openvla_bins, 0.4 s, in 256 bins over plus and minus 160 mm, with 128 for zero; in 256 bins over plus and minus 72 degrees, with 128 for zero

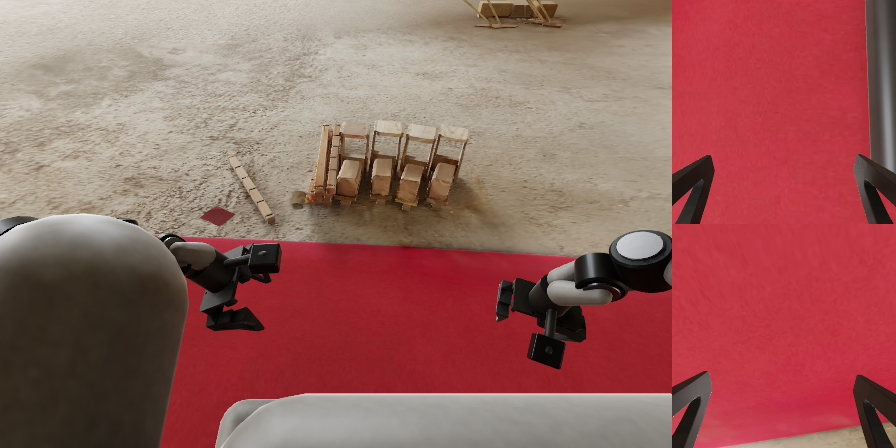R 358 190 628, 3 65 76, -92 -28 27, 89. L -129 134 571, 52 58 62, 1 73 -68, 89. Base. Camera 740, 0 -70 -71

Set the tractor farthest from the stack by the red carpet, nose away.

128 128 128 128 128 128 252 128 128 128 128 128 128 253 144 128 128
